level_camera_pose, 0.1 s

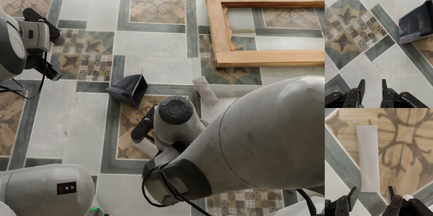R 43 808 206, 0 100 0, 60 0 80, 58. L -303 657 409, 13 98 18, 77 2 -64, 33. Camera 862, 3 91 42, 100 -3 0
R511702302500600500560500580058 L424664352513598518577502436033

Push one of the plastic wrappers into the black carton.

R511709299500600500558500581059 L424665352513598516576500435032
